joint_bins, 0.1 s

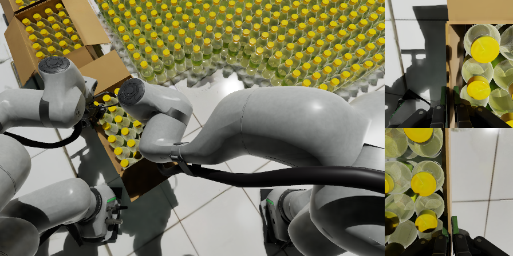R joints 40 12 21 -122 -12 132 37, 293 96 173, 7 -5 -100, 56 -83 8, 9. L joints 22 -31 -33 -163 -8 126 -34, 299 377 174, -15 19 -97, 57 -79 -24, 14. Camera 59 -45 929, 28 4 -96, 1 -100 -4

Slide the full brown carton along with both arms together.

129 130 127 131 128 127 128 1 130 129 128 128 130 130 129 0
